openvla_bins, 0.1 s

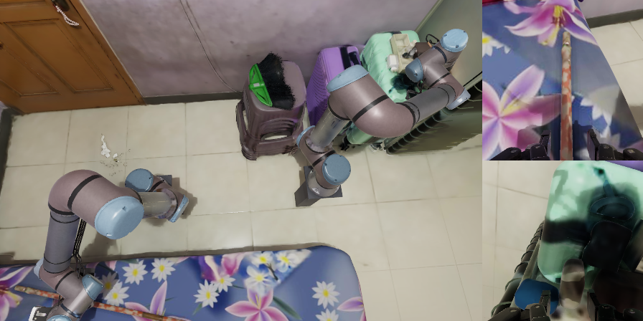R 838 -354 1251, 39 17 90, -28 -91 29, 44. L -687 558 1123, -46 19 87, 18 -94 30, 44. Camera 1839, 0 -30 -95

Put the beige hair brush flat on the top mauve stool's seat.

130 128 133 128 128 129 126 128 128 128 128 128 128 128
